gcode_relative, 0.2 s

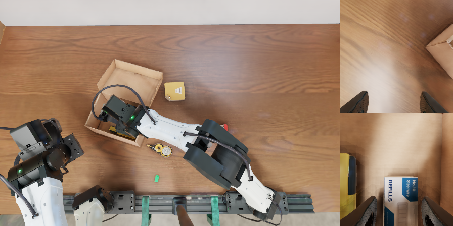R 295 207 26, 29 37 -88, 94 -29 19, 41. L 169 351 142, 35 21 -91, 50 -86 -1, 48. Camera 65 33 785, 32 0 -95, 0 -100 0

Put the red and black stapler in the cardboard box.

T1 G91 G1 X-0.7 Y-1.7 Z46.5 A-0.4 B0.5 C-0.5 S41.1
T2 G91 G1 X0.0 Y0.0 Z0.0 A0.0 B0.0 C0.0 S48.6
